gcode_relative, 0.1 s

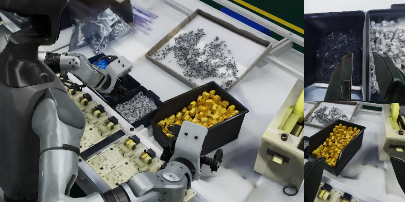R 239 -269 234, 86 42 -30, 43 -90 -4, 82. L 318 134 71, 66 9 -75, -1 -99 -13, 25. Camera -210 -664 889, 47 58 -67, 78 -63 0

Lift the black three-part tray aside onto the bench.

T2 G91 G1 X-3.6 Y0.0 Z-4.0 A-2.0 B-0.9 C-0.1 S28.0
